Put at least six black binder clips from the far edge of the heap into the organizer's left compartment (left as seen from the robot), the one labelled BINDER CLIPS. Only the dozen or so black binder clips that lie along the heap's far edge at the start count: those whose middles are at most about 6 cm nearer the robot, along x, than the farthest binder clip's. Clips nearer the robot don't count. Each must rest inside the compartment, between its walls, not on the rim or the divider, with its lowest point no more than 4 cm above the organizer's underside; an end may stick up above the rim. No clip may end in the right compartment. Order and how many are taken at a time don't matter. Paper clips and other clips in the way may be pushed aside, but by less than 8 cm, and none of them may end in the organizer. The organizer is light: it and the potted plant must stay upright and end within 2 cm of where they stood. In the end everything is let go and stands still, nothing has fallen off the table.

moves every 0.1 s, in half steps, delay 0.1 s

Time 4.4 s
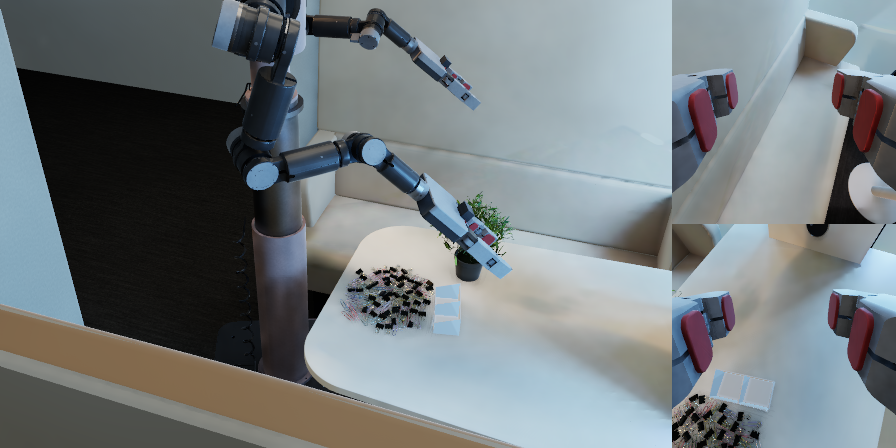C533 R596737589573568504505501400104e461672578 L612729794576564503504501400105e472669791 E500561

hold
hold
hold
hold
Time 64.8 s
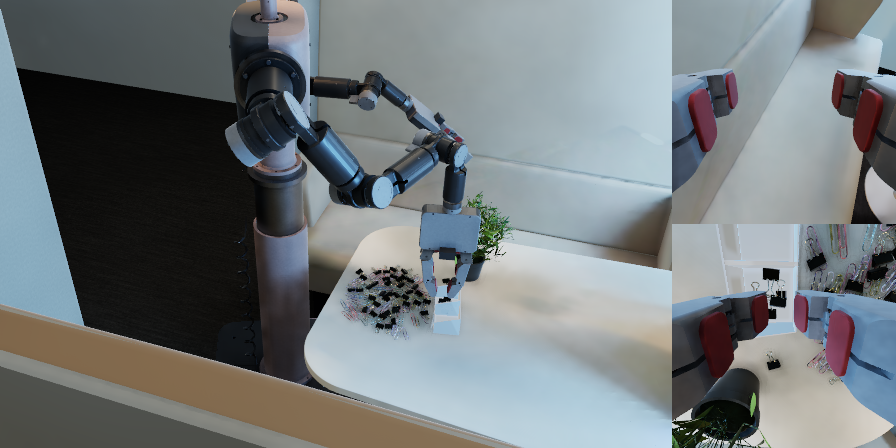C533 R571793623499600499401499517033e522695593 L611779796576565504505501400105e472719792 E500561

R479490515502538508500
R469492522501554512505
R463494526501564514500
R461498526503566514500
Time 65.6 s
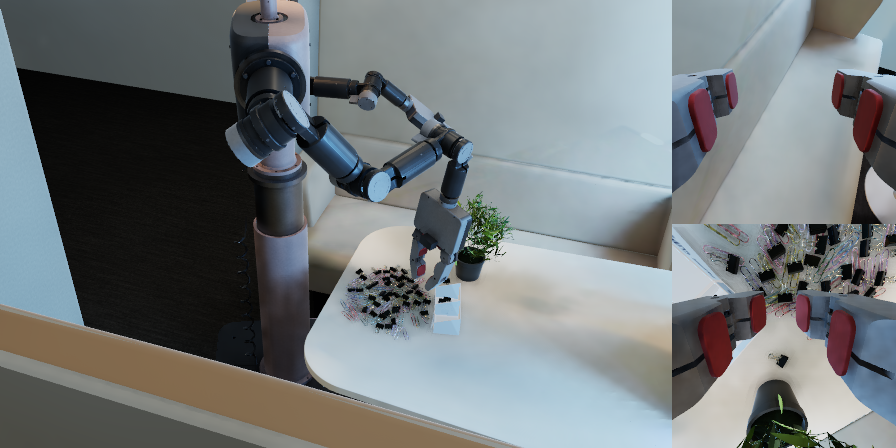C533 R559790632485599508446485583036e520694599 L611779796576565504505501400105e472719792 E500561

R477512515502534508500
R488516507500516504500
R496518502
R500516498
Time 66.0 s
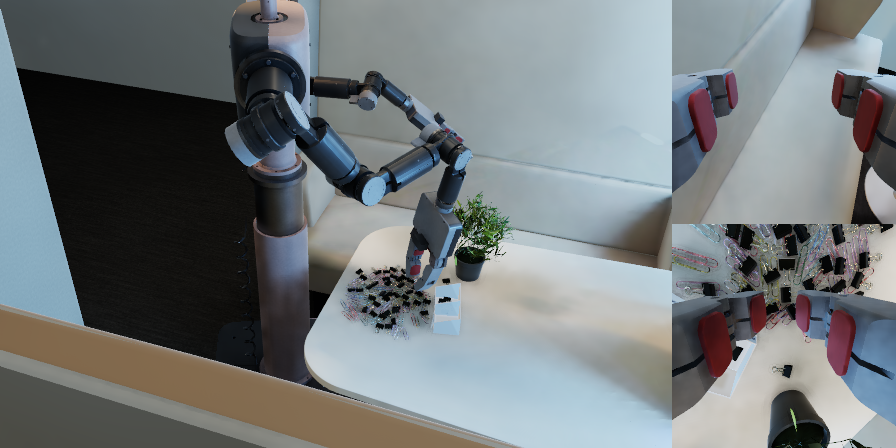C533 R555792635482598512465482592036e518697600 L611779796576565504505501400105e472719792 E500561

R500512498
R498508500
R498502500
hold
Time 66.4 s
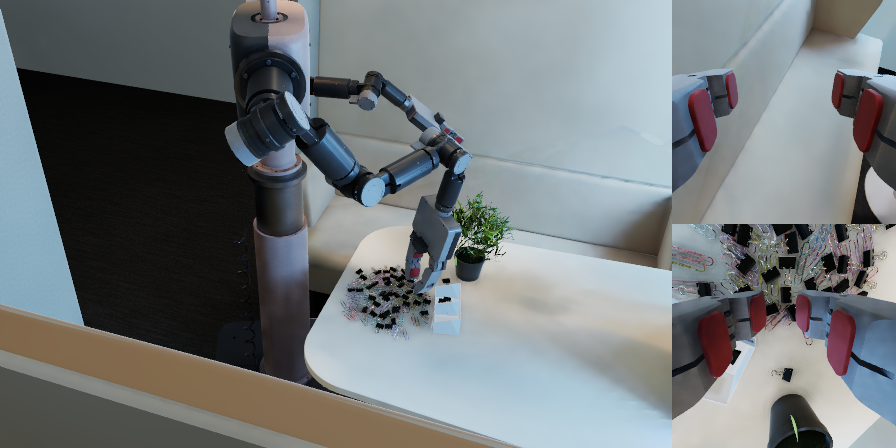C533 R555795635482598512465482592036e517697600 L611779796576565504505501400105e472719792 E500561

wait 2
R498504508
R493506516
R491506518
R491508518
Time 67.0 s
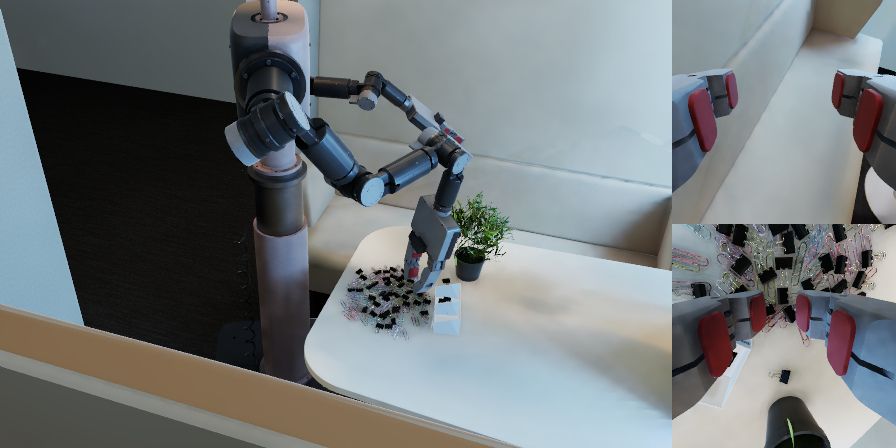C533 R554795636482598512465482592036e517697601 L611779796576565504505501400105e472719792 E500561

R495512512
R498514504e507498490
R500512498e509496486
R500510496
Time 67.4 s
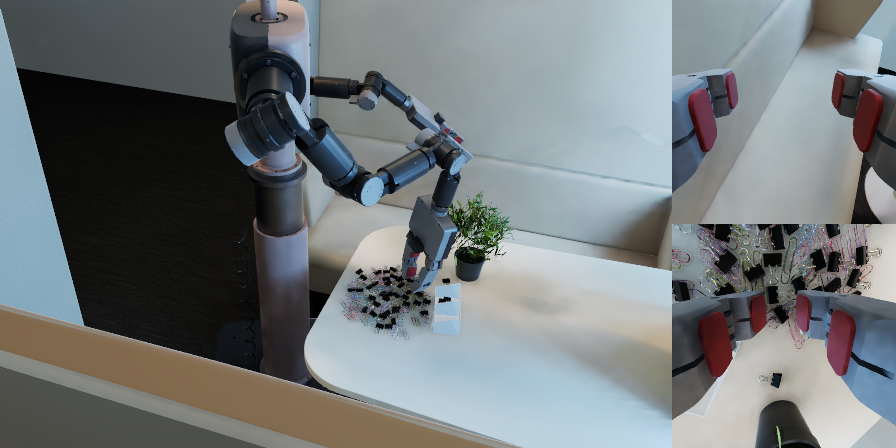C533 R553798639482598512465482592036e517698601 L611779796576565504505501400105e472719792 E500561

R500506500
hold
R502502502
R506502508
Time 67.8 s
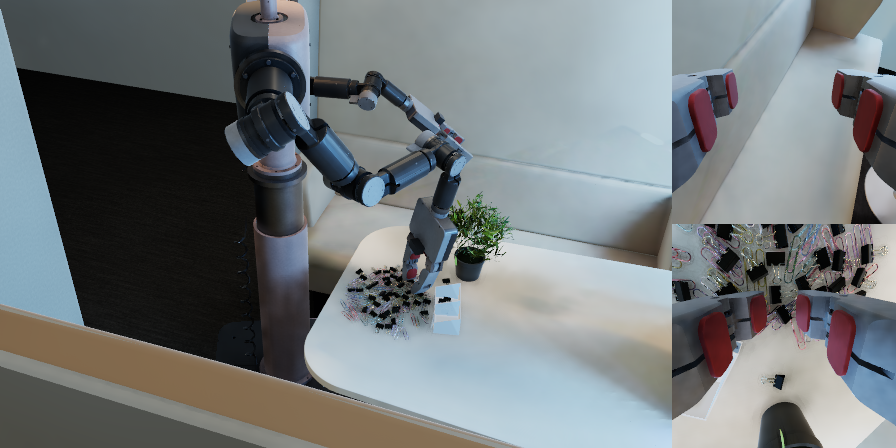C533 R554798639482598512465482592036e518697601 L611779796576565504505501400105e472719792 E500561

R509502515
R513502517
R515500519e525462511
R515500521e527454513
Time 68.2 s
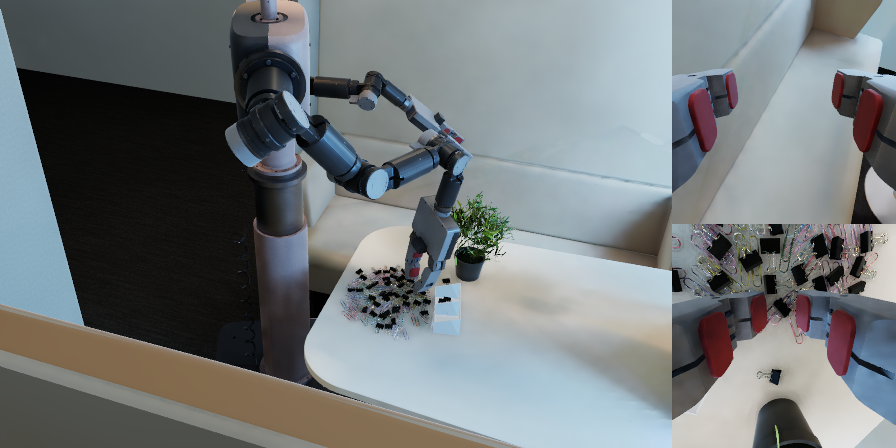C533 R556799642482598512465482592036e520693603 L611779796576565504505501400105e472719792 E500561

R517500519
R517500521
R515498521
R513498519e519458525
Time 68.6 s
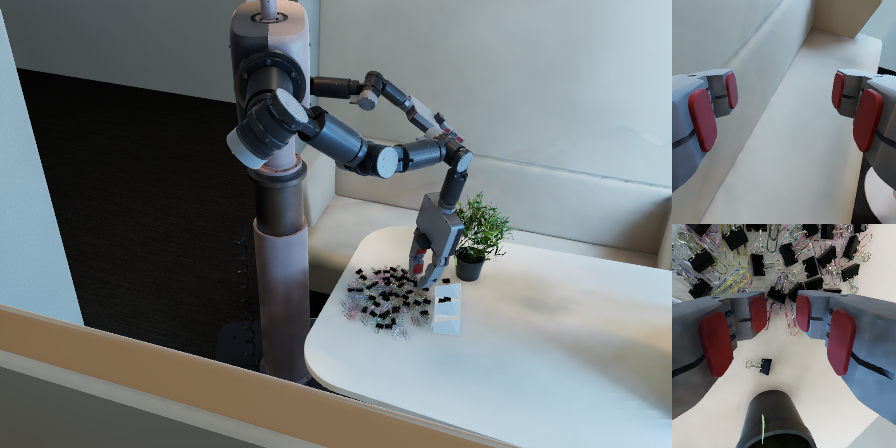C533 R559799646482598512465482592036e525683608 L611779796576565504505501400105e472720792 E500561

R513500513e515494513
R509502515e516516499
R506502508e512510493
R504500498 L498492500e506520504
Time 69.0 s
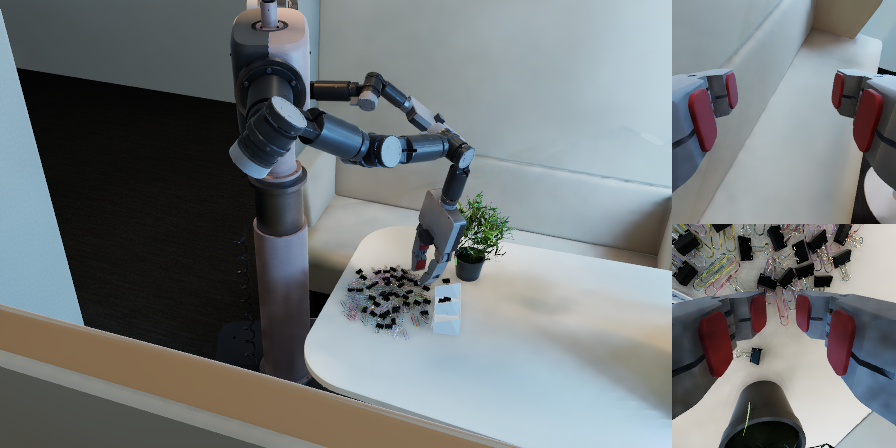C533 R561799650483598513465482592036e527680611 L611780796576564504505501400105e473724792 E500561

R502488496 L498490500e506520504
R504480500 L500494498
R506478498498492496500 L498494500
R510482495497484490500 L500492500
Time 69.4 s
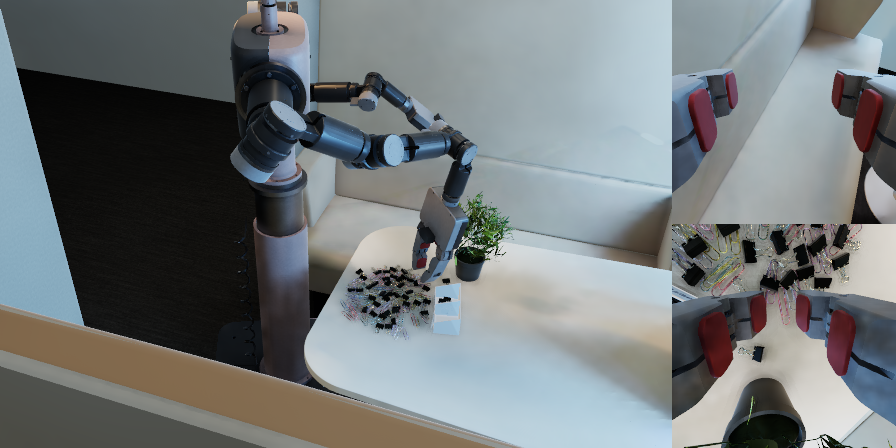C533 R562796649482598511464483592036e528681610 L611780796576565504505501400105e473726792 E500561

R519490489493472482500e493568452 L500494500
R521502479487460475500e490554465
R519508483489464479500
R513514491493474486500
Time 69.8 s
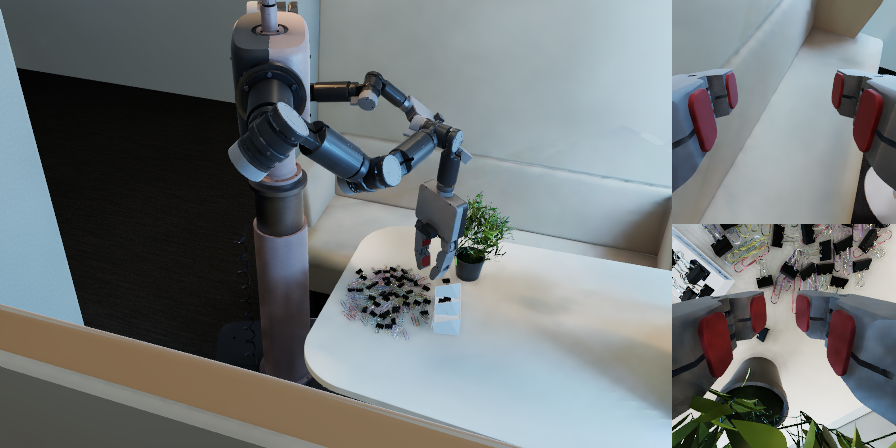C533 R566794647494600502442495581036e527690604 L611780796576565505505501400105e473726793 E500561

R506516492496486492500
R500518498
R498516498e487514513
R498514500e487514517
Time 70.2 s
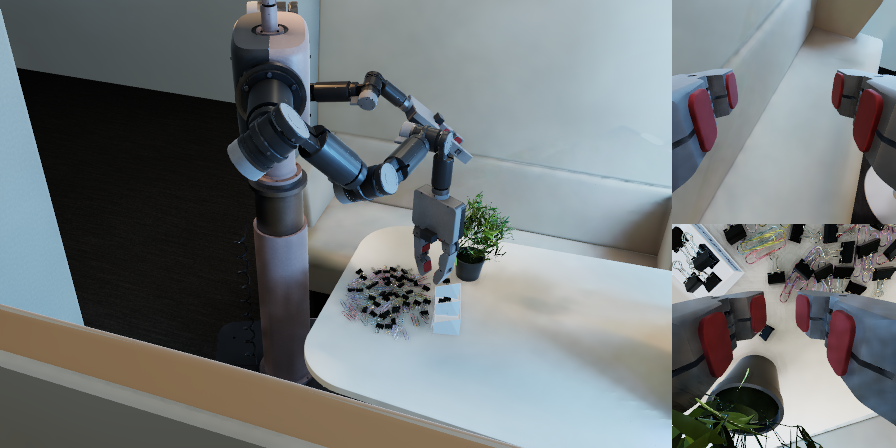C533 R568797645500600500435500576036e525694603 L611779796576565505505501400105e473726793 E500561

R496510504
hold
hold
hold
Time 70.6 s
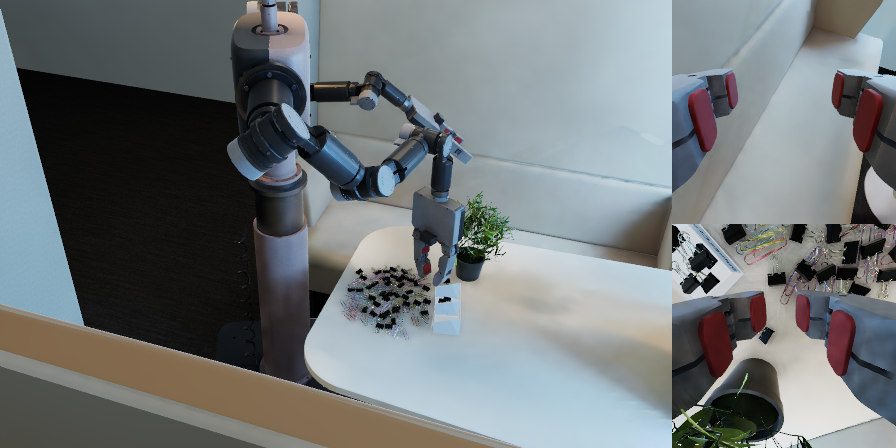C533 R567798645499600499435500576036e524695604 L611779796576565505505501400105e473726793 E500561

R494486496502508504500
R490474491503516510500
R483470487509530517500
R475472483513542523500
R479486483511536521500
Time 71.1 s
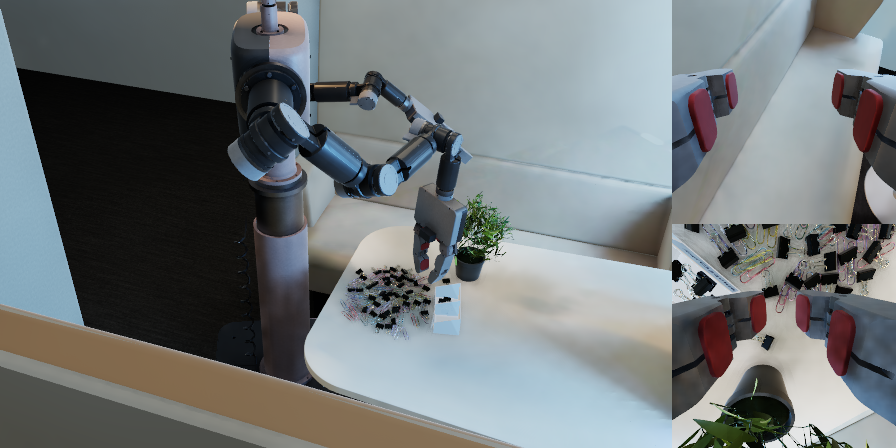C533 R563794644490599505449490585036e526693602 L611779797576565505505501400105e473726793 E500561

R485496485507528516500
R490506491503516510500
R500514498
R500516500
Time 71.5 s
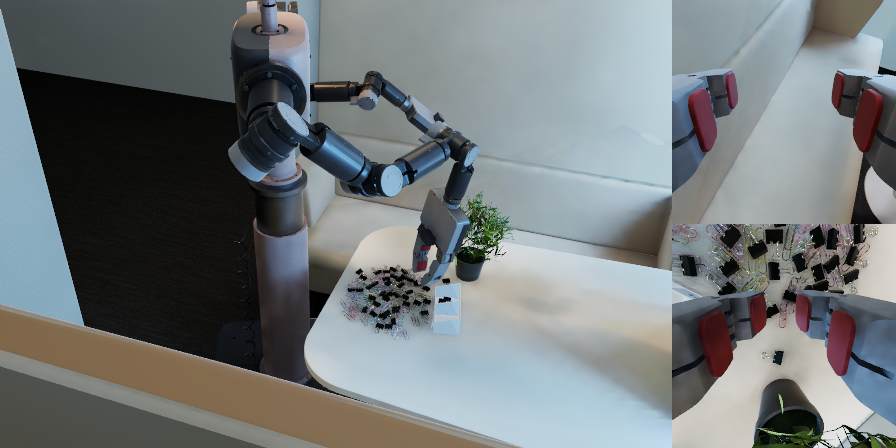C533 R560793641481597512465482592036e527691599 L611779797576565505505501400105e473726793 E500561

R500514500
R500508500
hold
hold
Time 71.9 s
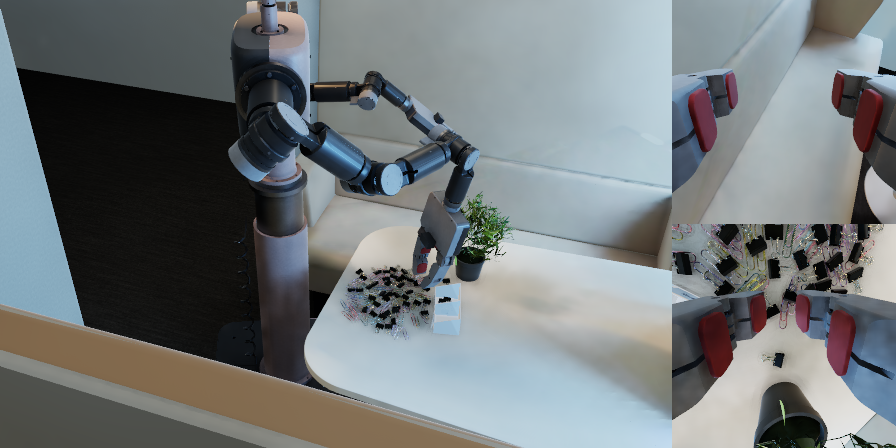C533 R561795641481597512466482592036e527691600 L611779797576565505505501400105e473726793 E500561

hold
R498502508
R495504518
R493508522
R493512522500498498500
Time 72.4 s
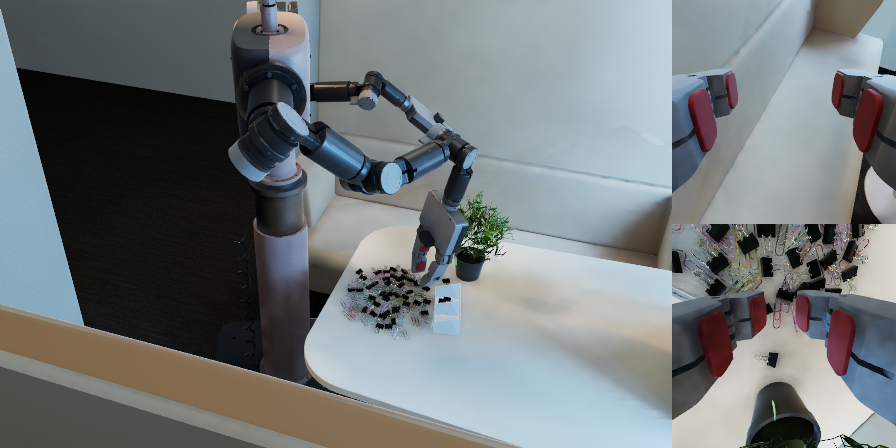C533 R560796644481597512466482592036e527691601 L611779797576565505505501400105e473726793 E500561

R495514512
R496516504
R500512502
R498510500
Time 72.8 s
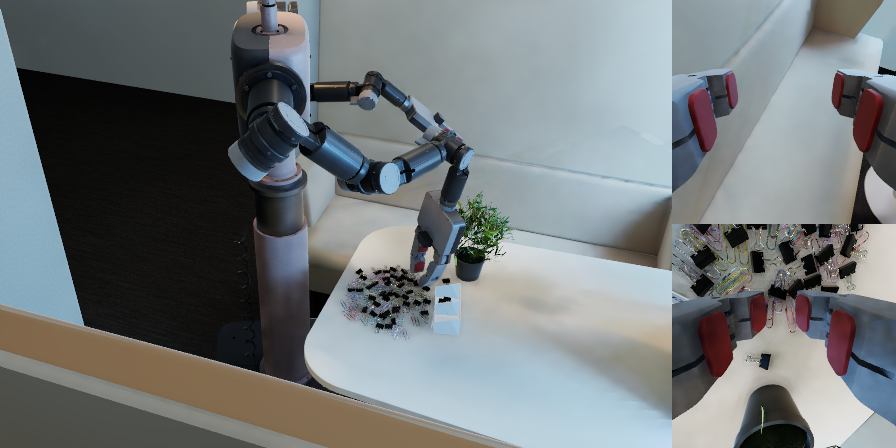C533 R560798646482598512465482592036e526692602 L611779797576565505505501400105e473726793 E500561

R500506498
Re506492496
R504502504
R508502506
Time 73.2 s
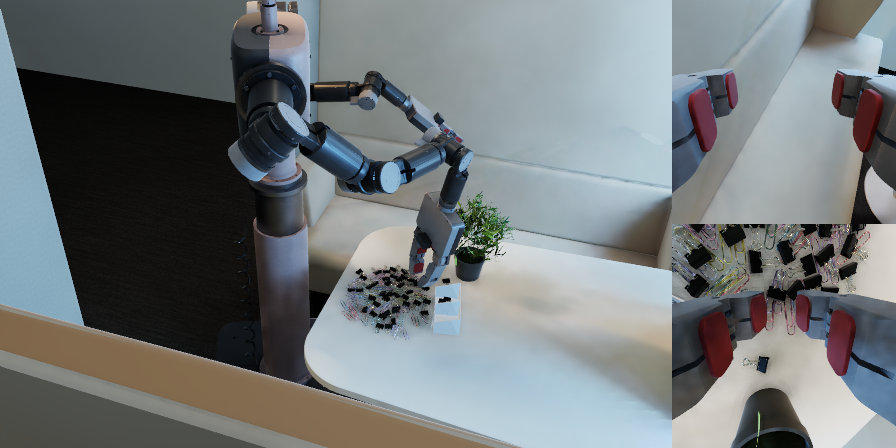C533 R559799646482598512465482592036e527691603 L611779796576565505505501400105e473726793 E500561

R509500511
R511500515
R511500515e508444538
R507500512e507474526
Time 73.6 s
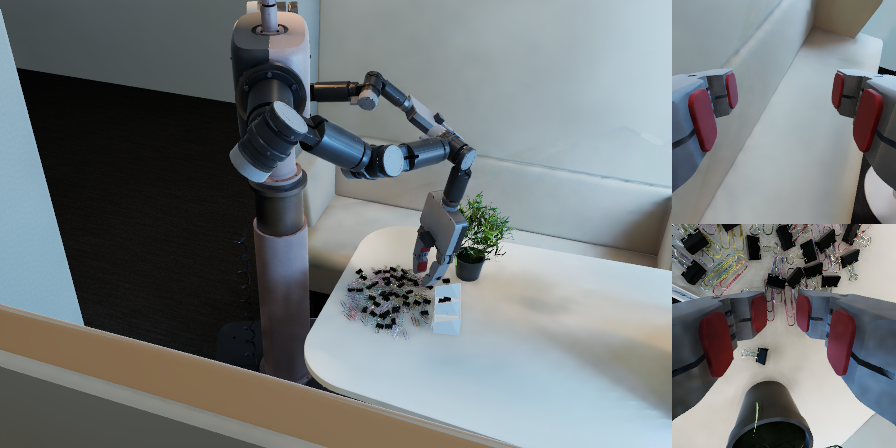C533 R562799649482598512465482592036e528684608 L611779796576565505505501400105e473727793 E500561

R506500504
R504502502
R500488500
R500476500 L498496500
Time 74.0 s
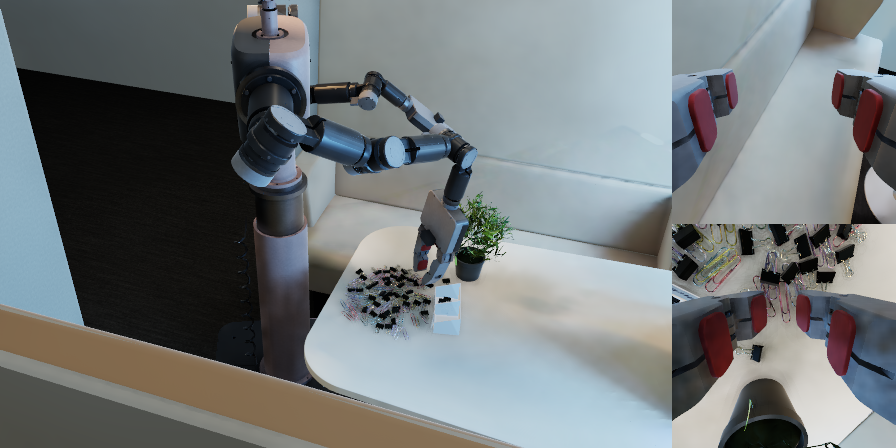C533 R562799650482598512465482592036e529681610 L611779796576565505505501400105e474728793 E500561

R506474496498488492500 L500496500
R512476493499478484500
R515482487500462472500 L498496500
R517498477498448464500e473604410
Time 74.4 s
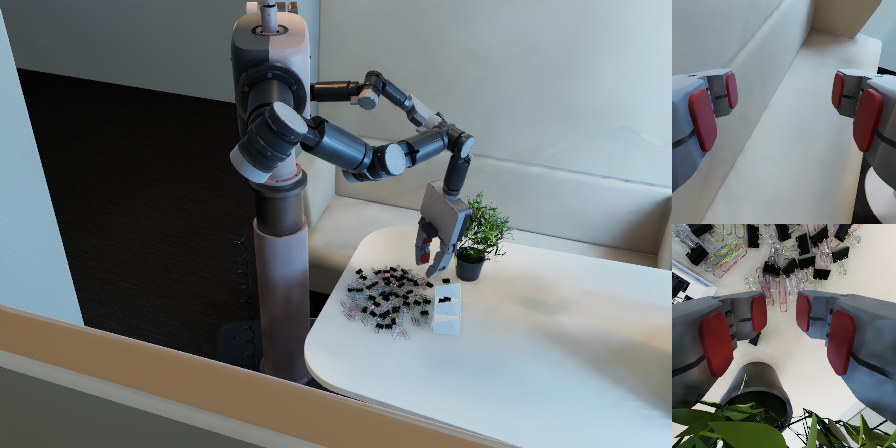C533 R565793650488599510453486587036e529686605 L611779796576565504505501400105e474726793 E500561

R511508483496454468500e467578442
R509514486497468478500
R504516492499484490500
R498518496e477526509
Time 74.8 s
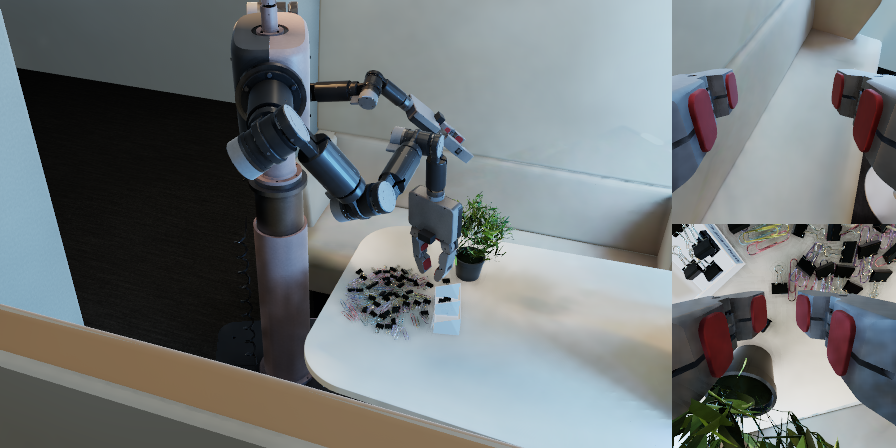C533 R568795646506600507429499571036e523700594 L611778796576564504504501400105e474726793 E500561

R498514500e477524519
R496512504
R498506502
hold
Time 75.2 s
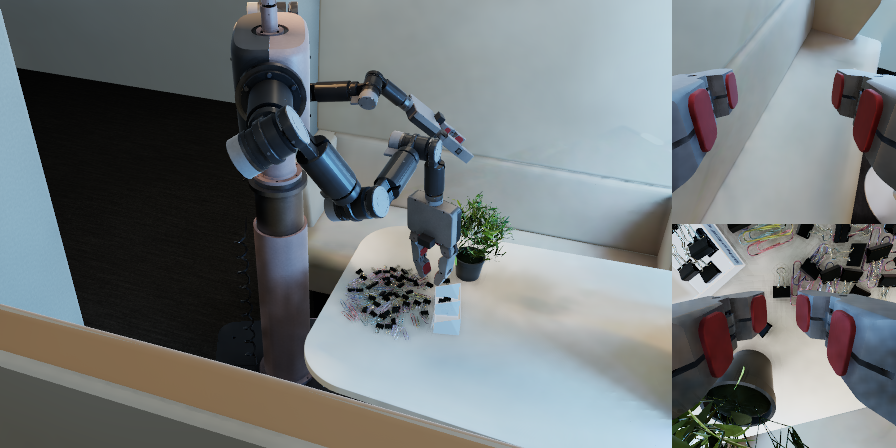C533 R568798646506600506428500570036e521704595 L611778796577564504504501400105e474726793 E500561

hold
hold
R500502500496514504500
R498504500493528510500
R500500506493532510500
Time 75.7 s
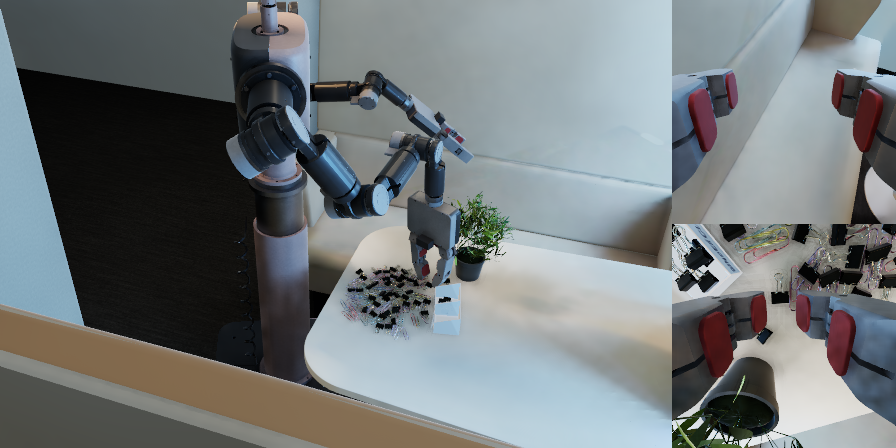C533 R567799645504600504434500575036e521702598 L612778796576564504504501400105e474726793 E500561

R500498504491532510500e511458559
R498502502494518506500
R498506504
R500506502
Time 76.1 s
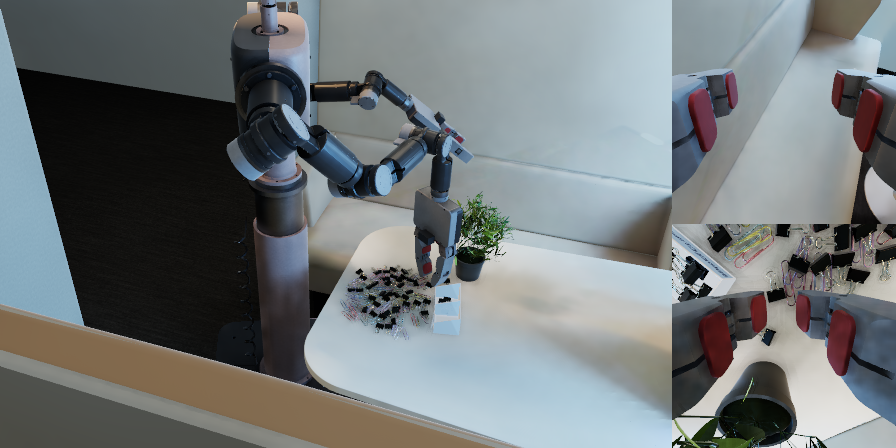C533 R567799646499600499448500585036e523696607 L611778796576564504504501400105e474726793 E500561

hold
hold
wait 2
R500502498500496500500
R500504498502492500500
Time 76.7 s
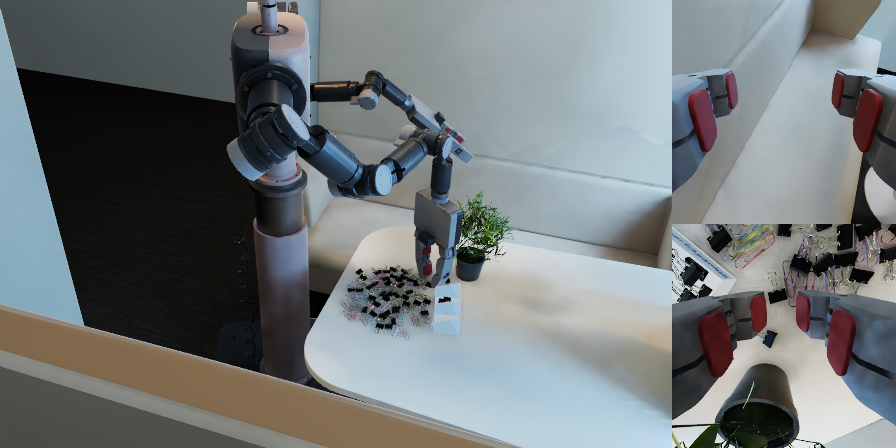C533 R567800646499600499447501585036e523696607 L611778796576564504504501400105e474726793 E500561

R500506498
R500508498
R500508500
R500508498
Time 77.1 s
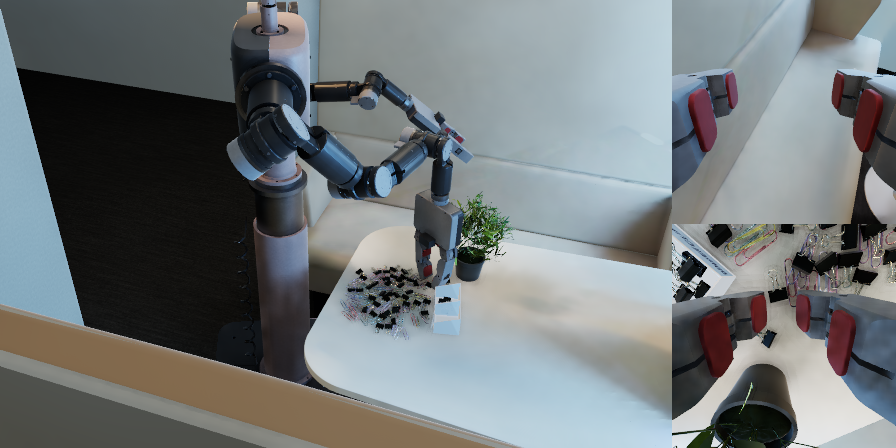C533 R568801646499600500446500584036e522697606 L611778796576564504504501400105e474726793 E500561

R500506498
hold
R500502500
hold
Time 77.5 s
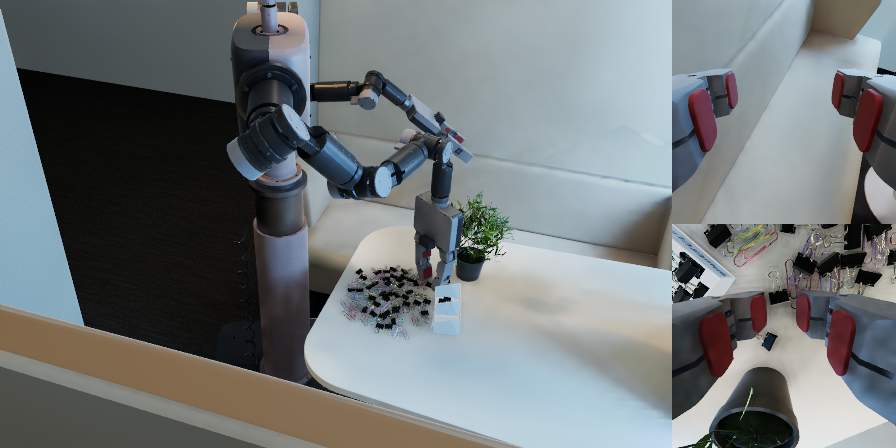C533 R568803646499600500446500584036e522697606 L611778796576564504504501400105e474726793 E500561

R500502500500498500482
R500502500500498500482
R498502500
hold
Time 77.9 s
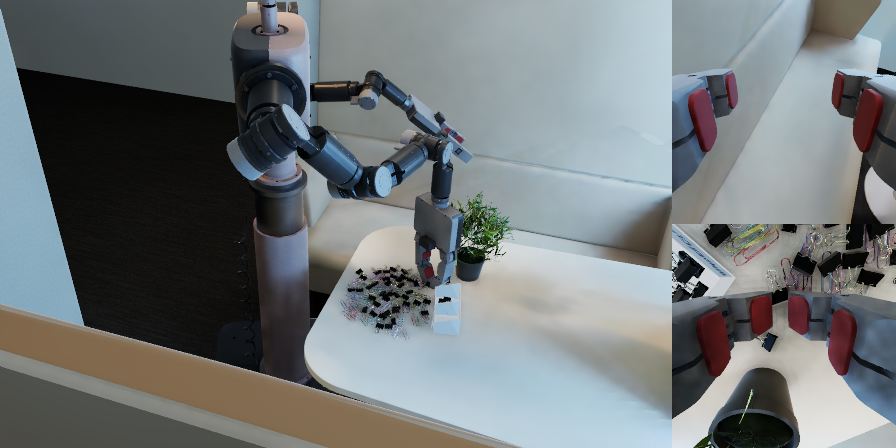C533 R568803645499600500445500584017e522697606 L611778796576564504504501400105e474726793 E500561

hold
hold
R500490500
R500480500
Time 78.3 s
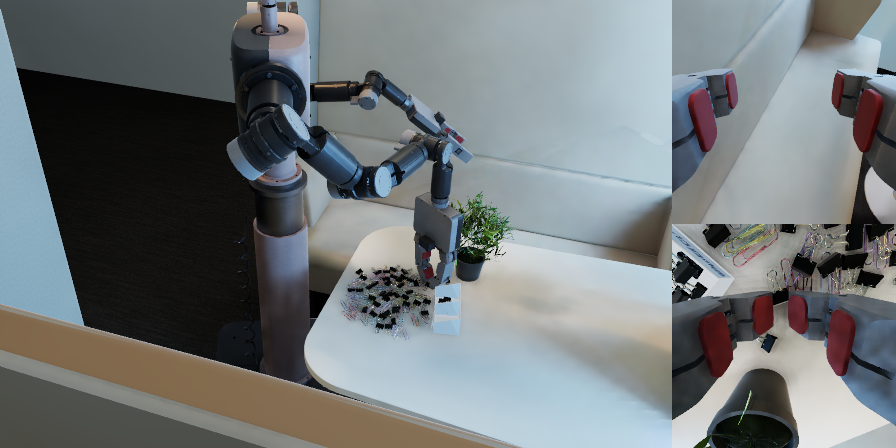C533 R567803646499600500445500584017e522697606 L611778796576564504504501400105e474726793 E500561

R502460500
R502446500
R502448502
R502456502
